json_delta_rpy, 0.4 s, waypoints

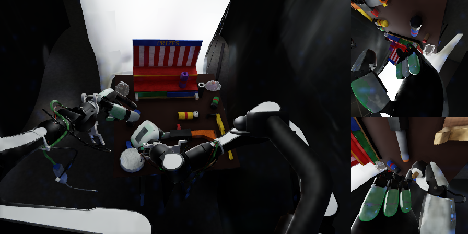R 307 80 52, -11 19 -98, -87 -50 0, 35, tips 46 101 69, 47 42 74, 21 76 6, 35 73 -11, 48 72 -25. L 421 140 123, 3 -100 -6, 88 5 -48, 56, tips 30 -110 75, 31 -28 78, 20 -73 13, 36 -71 1, 49 -73 -16. Camera -34 159 800, 52 -20 -83, -16 -98 13

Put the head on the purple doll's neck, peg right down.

{"right": {"position": {"x": -21.5, "y": -13.1, "z": 60.7}, "rotation": {"roll": 24.2, "pitch": 8.5, "yaw": -10.0}, "grip": 0.00, "index": {"index_x": 0.0, "index_y": -0.1, "index_z": 0.0}}, "left": {"position": {"x": 3.6, "y": -37.0, "z": 4.5}, "rotation": {"roll": -9.5, "pitch": 29.6, "yaw": 10.3}, "grip": 0.55, "thumb": {"thumb_x": 0.0, "thumb_y": -0.2, "thumb_z": 0.0}, "index": {"index_x": 0.0, "index_y": 0.2, "index_z": 0.0}}}
